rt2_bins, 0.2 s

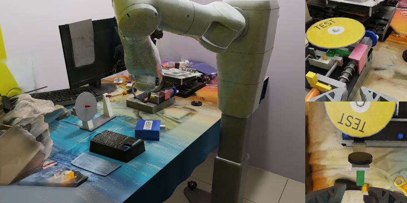R 503 -90 242, 12 1 -99, 4 100 2, 23. L 314 65 139, 35 -81 -47, -92 -38 -3, 11. Camera -335 999 522, 55 -75 -36, -81 -59 -1

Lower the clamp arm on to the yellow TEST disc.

0 129 129 128 126 126 130 177 127 130 127 126 132 129 219
